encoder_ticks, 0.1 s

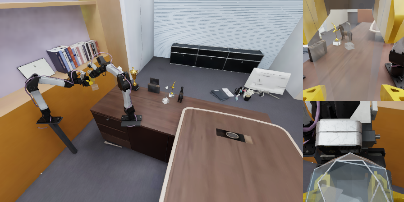R joints 44 90 97 -40 -38 -22, 235 -29 359, 3 90 -43, 100 -4 -1, 38. L joints -48 96 62 33 44 0, 232 -32 296, -4 -100 -1, -100 4 1, 48. Camera -829 -583 908, 77 -1 -64, -2 -100 -1
2552,3073,3151,1591,1610,1798,38,1501,3137,2757,2423,2549,2047,48

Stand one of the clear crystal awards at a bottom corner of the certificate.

2552,3073,3151,1591,1610,1798,32,1501,3138,2755,2431,2548,2048,36
